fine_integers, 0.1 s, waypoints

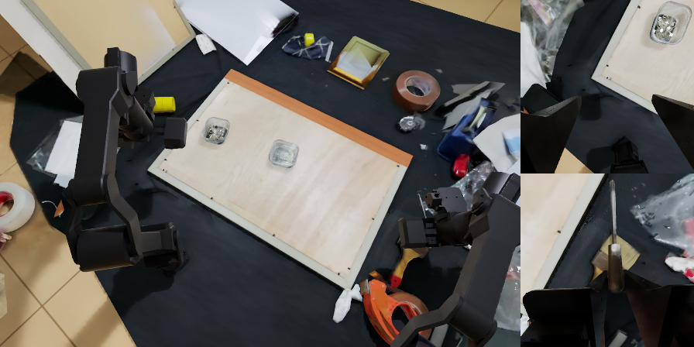R 455 -158 94, 13 11 -98, 74 -67 2, 16. L 134 416 166, 8 10 -99, 70 -71 -2, 86. Camera 50 -28 822, 29 30 -91, 72 -70 0
45499,-15791,9425,-28167,-12500,-2583,1556,13356,41610,16614,-28428,-11578,-1753,8580

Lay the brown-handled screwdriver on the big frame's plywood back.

40272,-8590,8826,-25984,-16251,-2211,1042,13440,41584,16580,-28352,-11669,-1764,8588
